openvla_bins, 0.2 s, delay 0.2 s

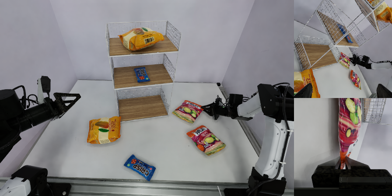R 348 62 900, -68 -9 73, -34 -84 -43, 9. L -268 8 533, 64 -39 66, 60 -27 -75, 84. Camera 668, 1 -75 -66

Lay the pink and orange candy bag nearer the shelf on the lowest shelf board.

128 127 127 128 128 127 0 128 128 128 128 128 128 226
